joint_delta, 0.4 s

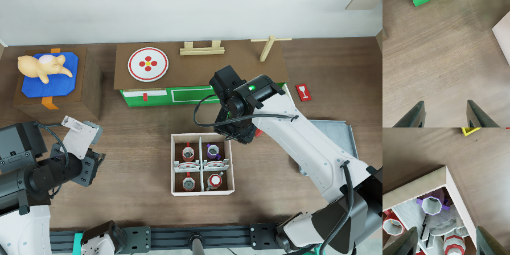R joints 29 98 85 -74 1 55, 280 -94 165, 3 1 -100, -44 -90 -2, 45. L joints 19 57 62 -72 20 39, 212 262 231, 46 -20 -87, -40 -92 0, 34. Camera 68 28 791, 35 -1 -94, -3 -100 0

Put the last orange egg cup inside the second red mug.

R408543550498491455499 L500500500500500500501
